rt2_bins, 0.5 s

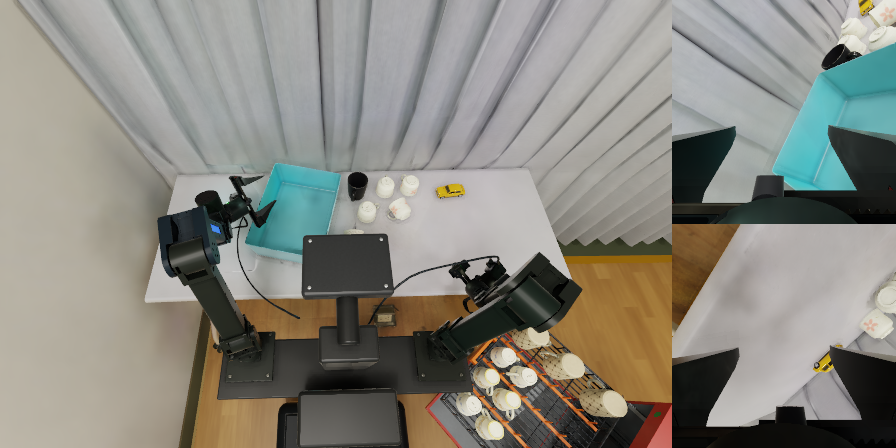R 226 -377 65, 71 1 -71, 53 65 54, 83. L 449 231 205, 69 -71 -16, -53 -34 -78, 84. Camera -84 23 993, 47 0 -88, 0 -100 0

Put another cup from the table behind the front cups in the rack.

0 174 155 135 109 111 180 2 128 128 128 128 128 128 0
